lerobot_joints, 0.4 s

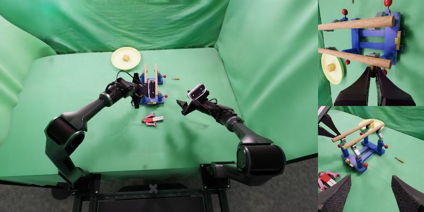R joints -3 78 -30 -79 -37 52, 326 -180 153, 66 57 -50, 65 -76 0, 69. L joints -37 107 -83 9 40 48, 385 32 122, 49 -17 -85, -87 0 -50, 9. Camera -89 -36 883, 45 -2 -89, -3 -100 1
{"right_j1.pos": -3.3, "right_j2.pos": 78.2, "right_j3.pos": -29.9, "right_j4.pos": -79.1, "right_j5.pos": -37.0, "right_j6.pos": 52.4, "right_grip.pos": 69, "left_j1.pos": -37.2, "left_j2.pos": 107.4, "left_j3.pos": -82.7, "left_j4.pos": 8.9, "left_j5.pos": 39.5, "left_j6.pos": 48.4, "left_grip.pos": 9}

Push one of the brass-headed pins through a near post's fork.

{"right_j1.pos": -3.5, "right_j2.pos": 78.4, "right_j3.pos": -30.0, "right_j4.pos": -78.7, "right_j5.pos": -36.9, "right_j6.pos": 51.7, "right_grip.pos": 70, "left_j1.pos": -37.4, "left_j2.pos": 107.7, "left_j3.pos": -83.2, "left_j4.pos": 9.3, "left_j5.pos": 39.9, "left_j6.pos": 47.8, "left_grip.pos": 0}
